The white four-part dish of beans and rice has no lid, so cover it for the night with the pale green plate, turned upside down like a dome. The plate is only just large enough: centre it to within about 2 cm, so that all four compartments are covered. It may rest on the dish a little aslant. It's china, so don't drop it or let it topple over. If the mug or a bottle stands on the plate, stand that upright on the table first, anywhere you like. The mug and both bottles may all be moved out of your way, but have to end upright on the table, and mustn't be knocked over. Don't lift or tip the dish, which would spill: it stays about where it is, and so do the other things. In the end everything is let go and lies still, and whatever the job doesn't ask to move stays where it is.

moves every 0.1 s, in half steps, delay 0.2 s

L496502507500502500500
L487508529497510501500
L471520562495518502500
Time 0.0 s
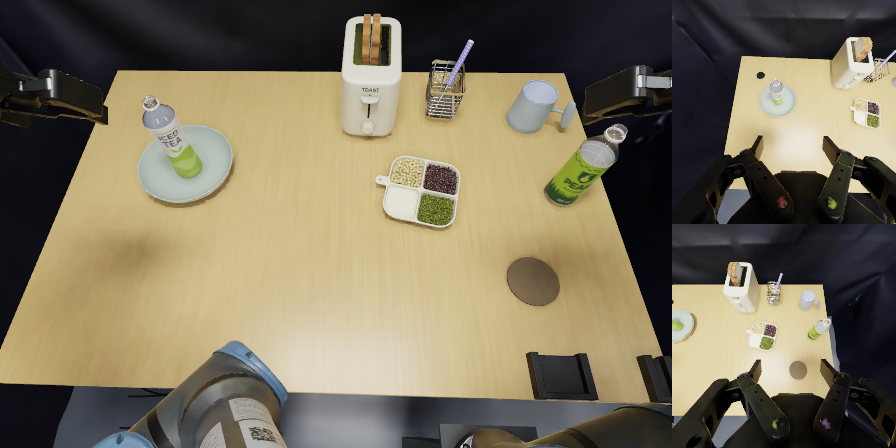C562 R578581326502588548600499498088 L421584331503588547600497499088

L459536596493528505500
L453556620490534506500
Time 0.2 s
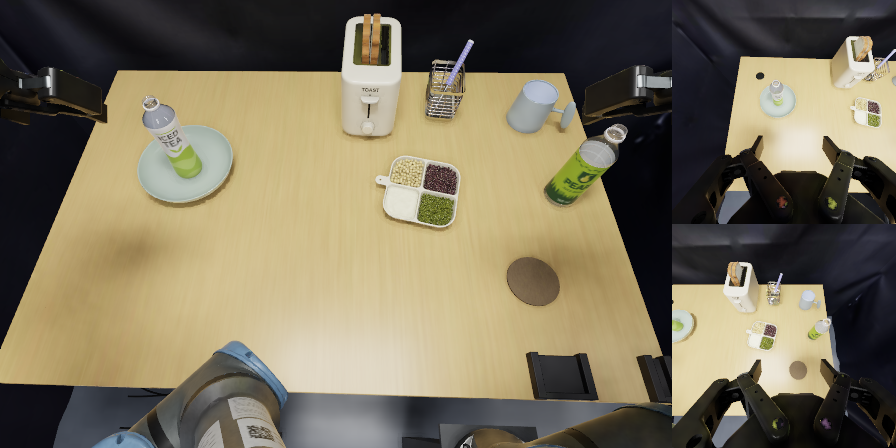C562 R578581326502588548600499498088 L420585334504588547600497496088

L456576640490540506500
L462596650488542505500
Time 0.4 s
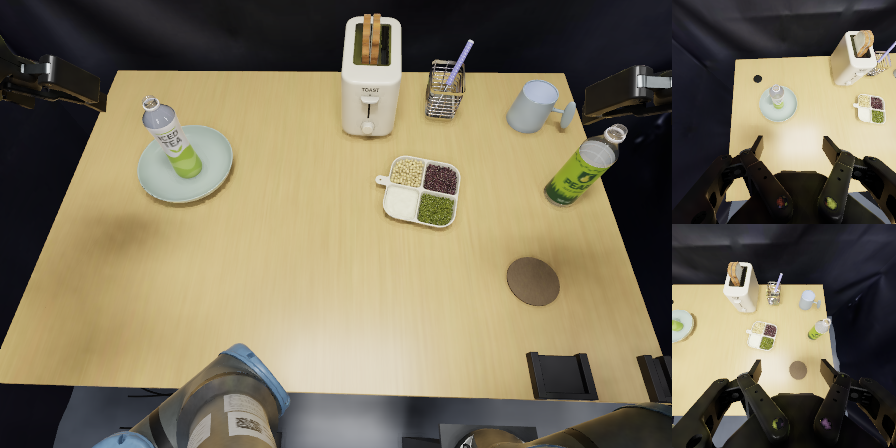C562 R578581326502588548600499498088 L416589343507590544599498488088

L474614649491544504500
L485622640491540504500
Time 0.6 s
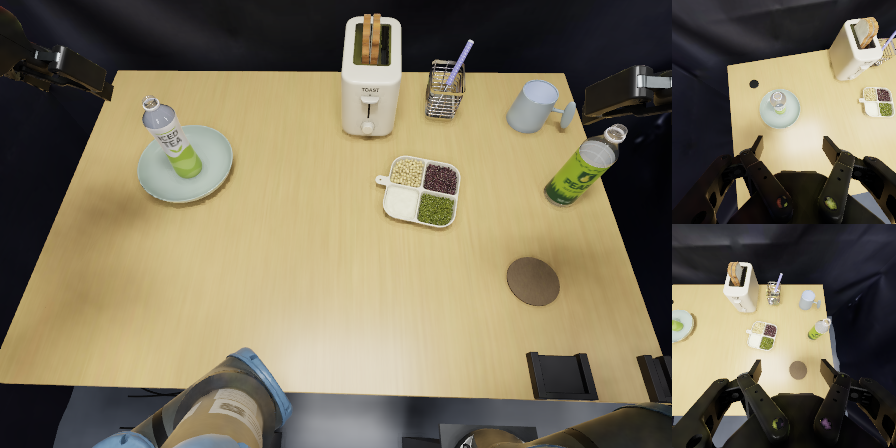C562 R578581326502588548600499498088 L411598359512592539596500472088

L497618619494536503500
L504600593494528503500
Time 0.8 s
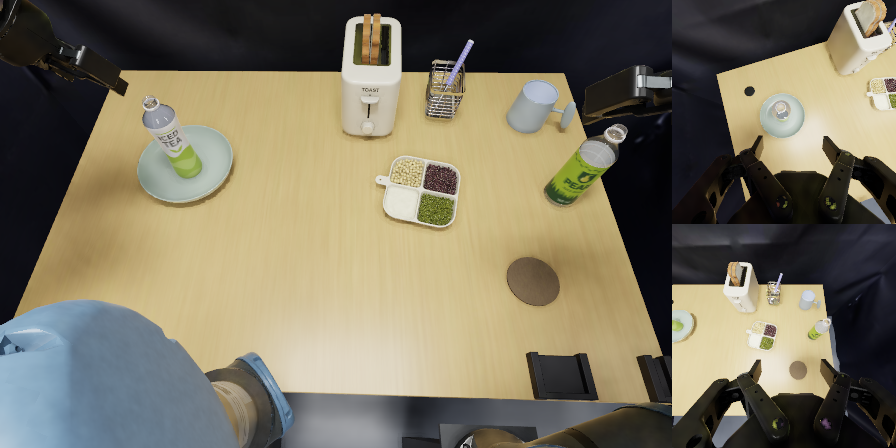C562 R578581326502588548600499498088 L410606369515593535593500462088

L503566556496518503500
L502532526497508501500
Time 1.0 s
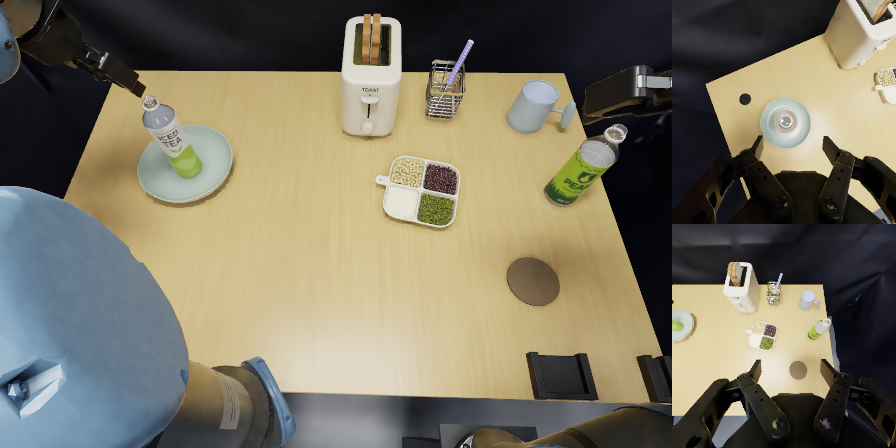C562 R578581326502588548600499498088 L410619381518594531587500450088

L501508507
hold
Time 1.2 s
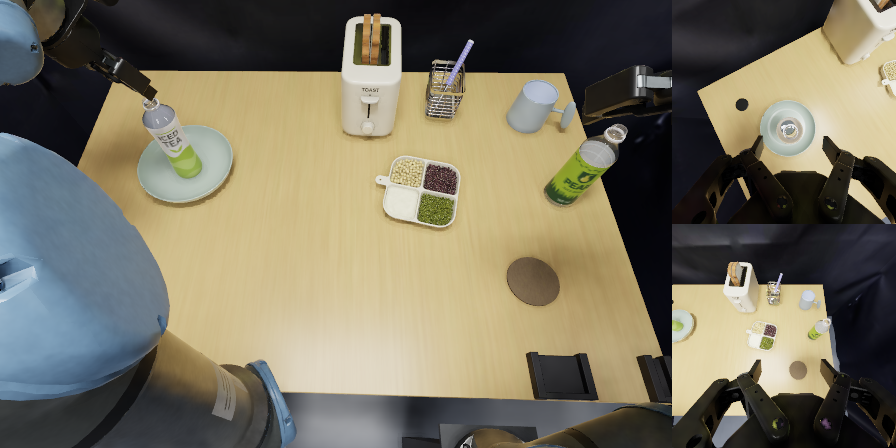C562 R578581326502588548600499498088 L410623384518594529585500448088

hold
hold
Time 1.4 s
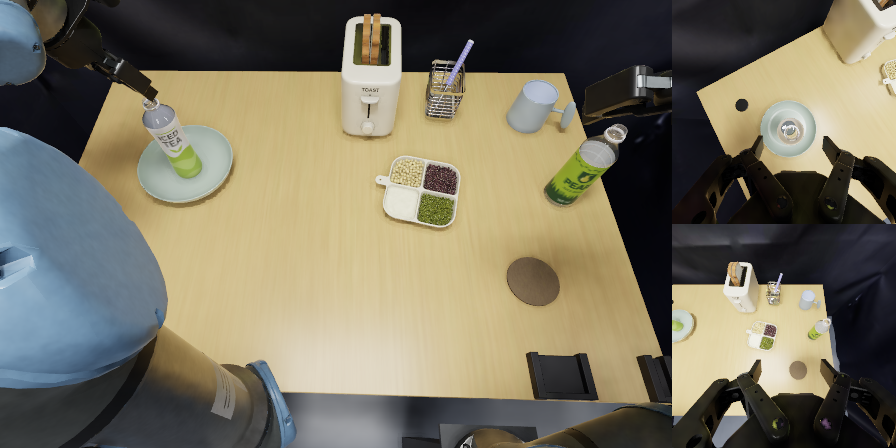C562 R578581326502588548600499498088 L410623385518594529585500448088

hold
L502512501500500500469
L503524504500500500469
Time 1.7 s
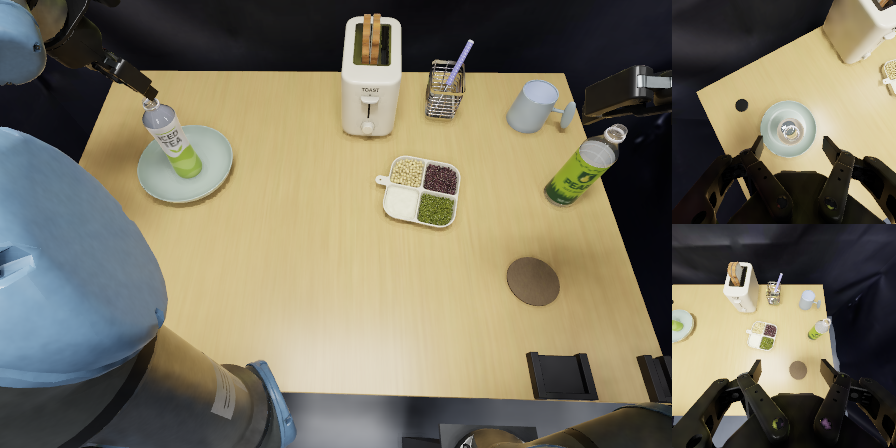C562 R578581326502588548600499498088 L410623385518594529585500448088

L504532505500500500470
L505528503500500500485
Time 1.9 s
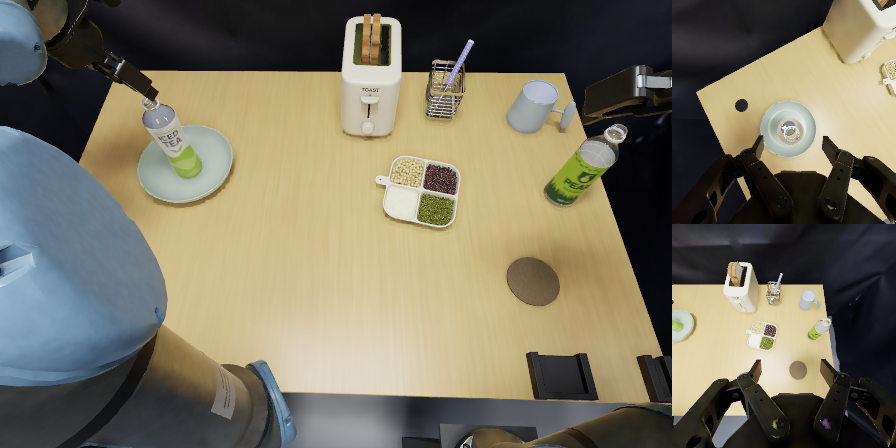C562 R578581326502588548600499498088 L410624385518594529585500447079

L504526502
L502524501
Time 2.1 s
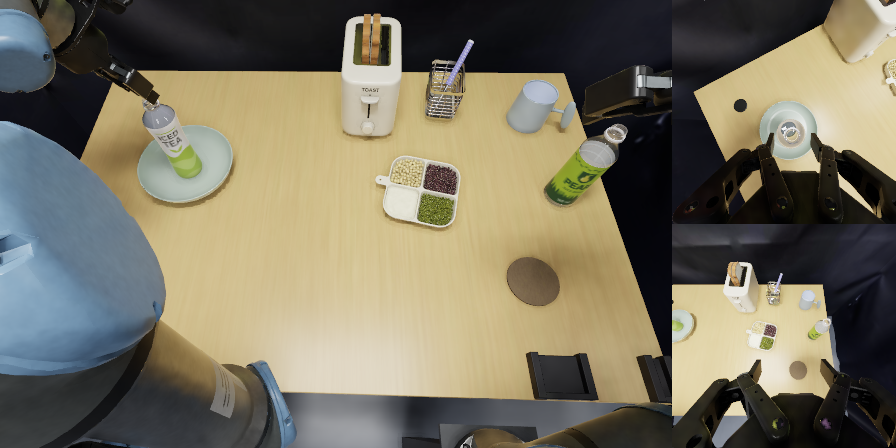C562 R578581326502588548600499498088 L410627385518594529585500447057

L501524503
L502520501
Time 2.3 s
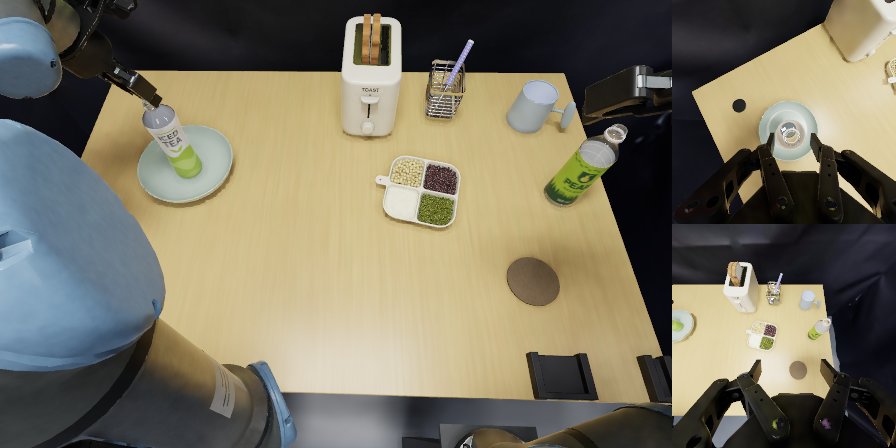C562 R578581326502588548600499498088 L411629386518594529585500447057

L501518503
L502516501
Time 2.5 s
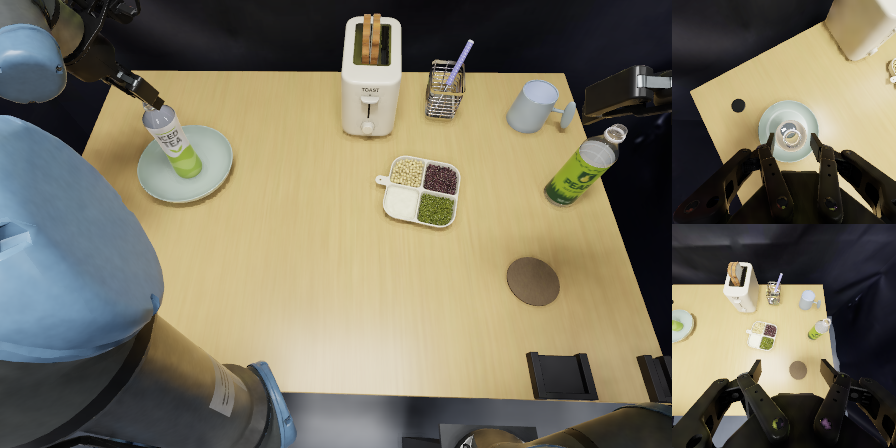C562 R578581326502588548600499498088 L411631386518594529585500447057

L502512501
L501508498
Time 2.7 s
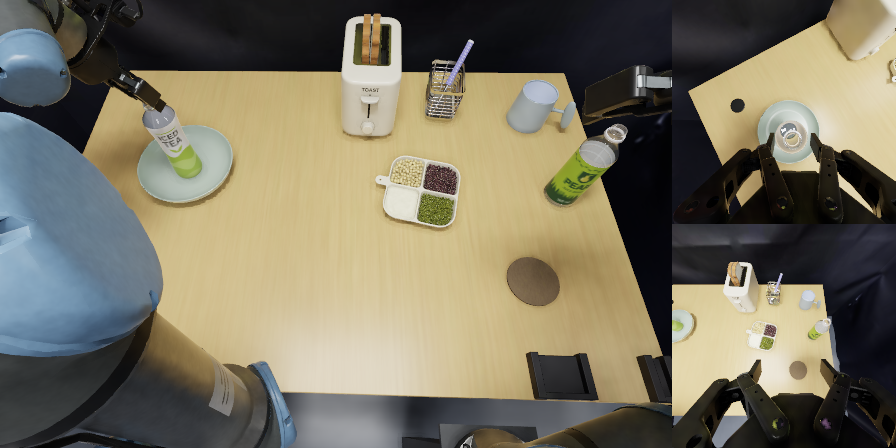C562 R578581326502588548600499498088 L411632386518594529585500447057

L500504500
L500504500500500500460
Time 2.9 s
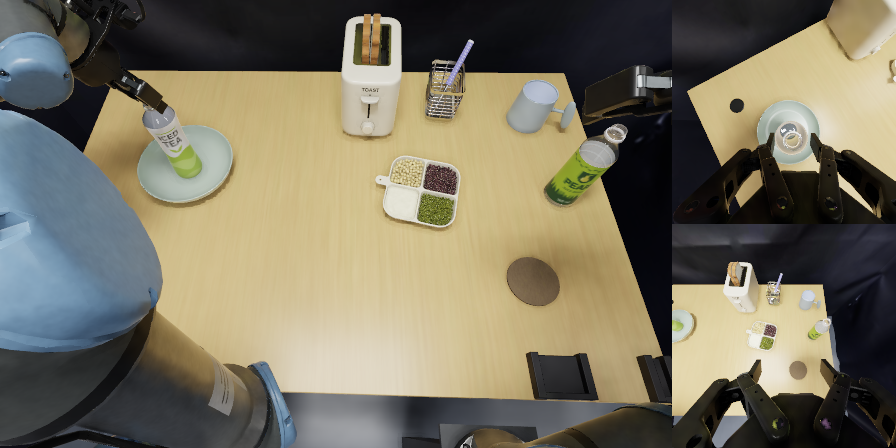C562 R578581326502588548600499498088 L411633386518594529585500447057

L500502500500500500460
L500502500500500500460
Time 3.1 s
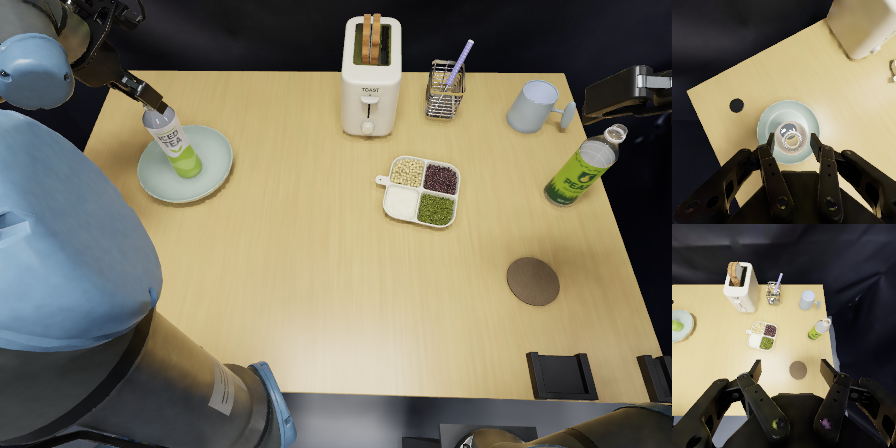C562 R578581326502588548600499498088 L411633386518594529585500447056

L500502500500500500460
L500502500500500500473
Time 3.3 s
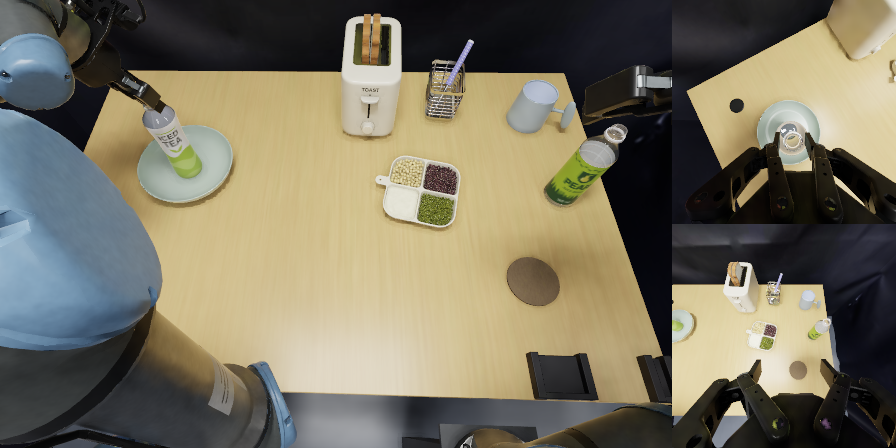C562 R578581326502588548600499498088 L411633386518594529585500447034

L500500500500500500473
L500500500500500500473
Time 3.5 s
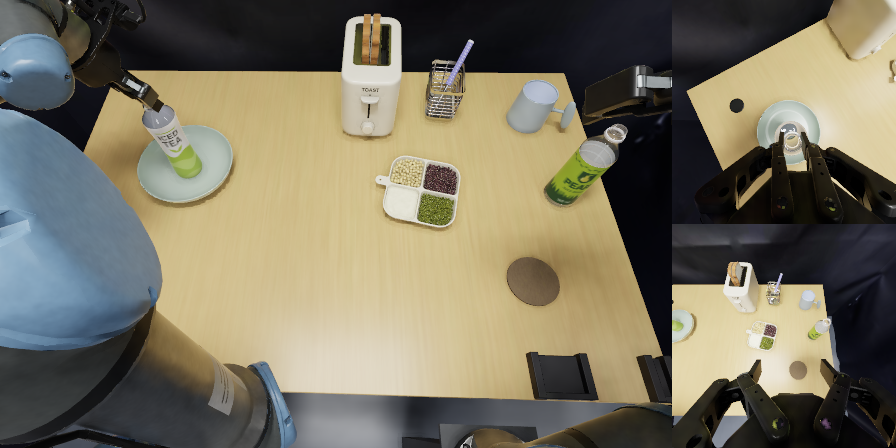C562 R578581326502588548600499498088 L411633386518594529585500447027

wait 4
L500476500
L500452500
L500456500
